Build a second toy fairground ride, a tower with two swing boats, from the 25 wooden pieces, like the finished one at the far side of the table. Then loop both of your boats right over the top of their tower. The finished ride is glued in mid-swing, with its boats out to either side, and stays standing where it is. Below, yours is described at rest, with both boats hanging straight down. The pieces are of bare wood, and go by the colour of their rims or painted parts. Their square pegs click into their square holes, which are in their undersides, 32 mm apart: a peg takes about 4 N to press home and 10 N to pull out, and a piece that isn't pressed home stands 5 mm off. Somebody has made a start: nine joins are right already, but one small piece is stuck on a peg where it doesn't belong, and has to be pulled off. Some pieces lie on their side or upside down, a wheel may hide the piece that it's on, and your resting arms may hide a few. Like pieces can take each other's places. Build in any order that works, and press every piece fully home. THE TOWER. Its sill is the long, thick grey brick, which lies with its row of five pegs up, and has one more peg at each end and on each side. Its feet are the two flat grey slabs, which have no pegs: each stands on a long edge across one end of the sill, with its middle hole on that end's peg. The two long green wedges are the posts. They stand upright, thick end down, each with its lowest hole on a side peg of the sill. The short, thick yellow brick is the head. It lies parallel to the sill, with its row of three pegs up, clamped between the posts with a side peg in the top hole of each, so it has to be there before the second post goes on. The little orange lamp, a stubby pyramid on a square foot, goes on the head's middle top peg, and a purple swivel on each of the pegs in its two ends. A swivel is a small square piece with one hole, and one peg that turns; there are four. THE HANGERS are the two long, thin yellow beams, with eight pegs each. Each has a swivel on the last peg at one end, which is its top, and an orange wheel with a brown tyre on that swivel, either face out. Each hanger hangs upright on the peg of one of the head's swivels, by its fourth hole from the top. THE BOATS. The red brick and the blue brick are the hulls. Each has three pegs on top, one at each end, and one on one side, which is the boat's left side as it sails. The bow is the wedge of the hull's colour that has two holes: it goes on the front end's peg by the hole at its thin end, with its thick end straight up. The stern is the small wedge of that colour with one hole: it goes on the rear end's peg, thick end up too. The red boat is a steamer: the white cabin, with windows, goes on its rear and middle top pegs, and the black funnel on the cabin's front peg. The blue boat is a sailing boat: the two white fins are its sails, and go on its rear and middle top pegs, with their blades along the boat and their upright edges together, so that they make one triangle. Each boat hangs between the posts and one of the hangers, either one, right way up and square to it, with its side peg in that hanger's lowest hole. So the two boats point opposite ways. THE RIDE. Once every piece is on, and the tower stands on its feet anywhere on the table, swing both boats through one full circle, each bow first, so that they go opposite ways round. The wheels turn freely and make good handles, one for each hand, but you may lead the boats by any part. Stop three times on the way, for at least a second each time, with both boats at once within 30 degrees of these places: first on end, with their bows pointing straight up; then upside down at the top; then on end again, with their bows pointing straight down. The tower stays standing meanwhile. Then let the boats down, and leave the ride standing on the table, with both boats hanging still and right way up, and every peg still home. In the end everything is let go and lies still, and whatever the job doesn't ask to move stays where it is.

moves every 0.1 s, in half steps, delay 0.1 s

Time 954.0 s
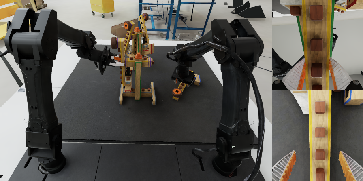C539 R568627422526591533583496445065 L484584408596528504498492600031

R510522508
R510518506
R513516505
R511512504
R512510502
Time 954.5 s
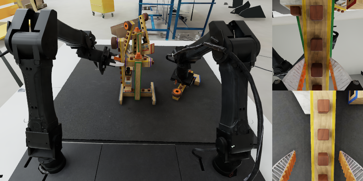C539 R567629423526591534583497445065 L484584408596528504498492600031

R513508501
R513506501
R513506501
R511506500
R511506500
R511506500
R511506500
R511506500
R511506500
R506504500
hold
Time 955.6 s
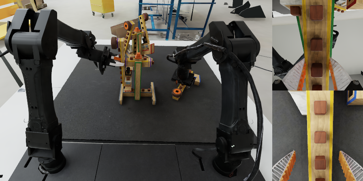C539 R569630423526591533583496445065 L484584408596528504498492600031

hold
hold
R499500502500500500460
R500500500500500500460
R499500502500500500474
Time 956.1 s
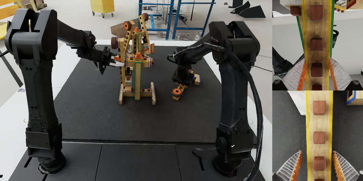C539 R569630423526591533583496445039 L484584408596528504498492600031

R499500502500500500489
R499500502500500500490
R499500502500500500490
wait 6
R499476502
R499454504
R493420502500502506490
R489388500501504513490
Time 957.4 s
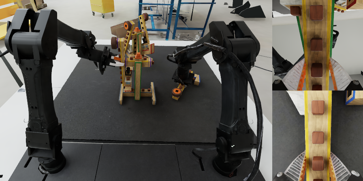C539 R569630423526591531583495445031 L484584408596528504498492600031

R479366494503508527490
R473348485503514537490
R467342479504520545490
R462348470502522550490
R456360457498522551490
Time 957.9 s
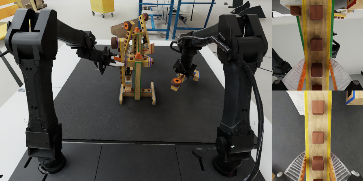C539 R564614422510596527581507442031 L484584408596528504498492600031

R453368450494522554490
R452370447493522553490
R452368447492522555490
R452370447492524555490
R451374445490524554490
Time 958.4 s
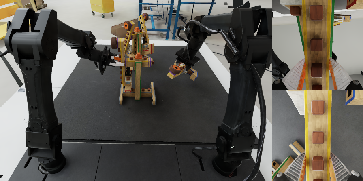C539 R557599416485597520569524432031 L484584408596528504498492600031

R451380445487522555490
R451384445487522555490
R451392449485522554490
R451396449484522554490
R450400457483520556490
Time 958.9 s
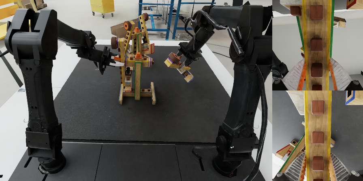C539 R551589409461591512551532420031 L484584408596528504498492600031

R451404460481520555490
R453410465479520554490
R455416468477520553490
R457426473475520555490
R457434477472520556490
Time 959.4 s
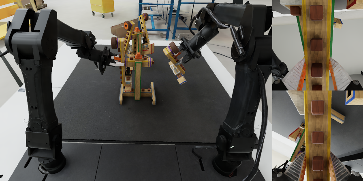C539 R545582406439579506533532411031 L484584408596528504498492600031

R462444483468520554490
R463456486466518555490
R464466488462516554490
R468468490462516554490
R470468489460516553490
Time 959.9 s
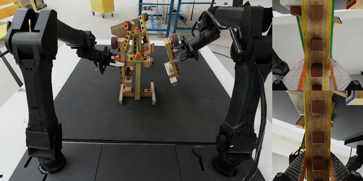C539 R541579406422563503516525404031 L484584408596528504498492600031

R472466489460518553490
R473468492459518555490
R474470496461516556490
R472480500471514547490
R470484499479510537490
